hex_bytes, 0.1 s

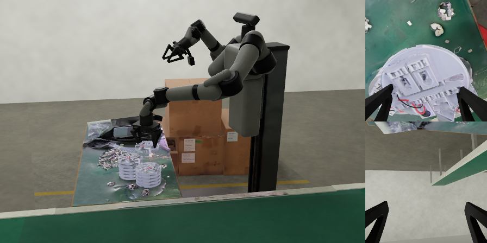R -76 428 2065, -76 60 -26, 30 -3 -95, 89. L -152 713 1675, 0 100 -1, 90 0 -43, 75. Camera 850, 0 34 94, 100 0 0

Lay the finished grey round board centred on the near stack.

80080080080080080002676184E7FE80B8087AC9D6
